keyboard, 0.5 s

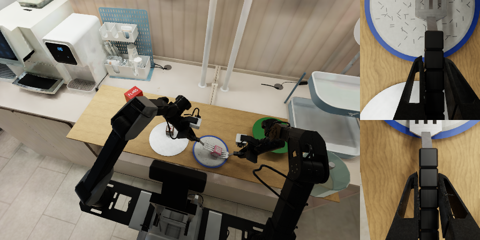R 281 800 374, -46 88 13, 29 1 96, 16. L 61 769 444, 58 79 -19, -32 0 -95, 16. Camera 904, 0 82 58, 100 0 0

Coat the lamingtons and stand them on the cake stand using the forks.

R> a2 x16 L> d16 r6 s5 x16
